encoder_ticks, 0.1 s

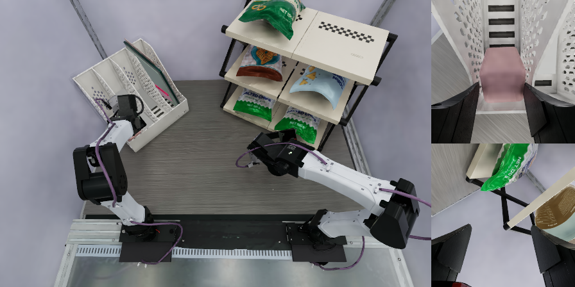R joints 50 76 60 -58 50 -53, 263 -219 216, 70 -34 -63, 72 25 65, 86. L joints 7 97 62 -17 -25 -29, 397 421 100, 49 50 -71, 72 -70 1, 59. Camera -126 32 914, 49 3 -87, 1 -100 -2
2622,2909,2734,1385,2613,1440,86,2133,3150,2755,1859,1759,1723,59

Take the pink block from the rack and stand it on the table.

2622,2909,2734,1385,2613,1440,86,2136,3160,2754,1860,1768,1722,61
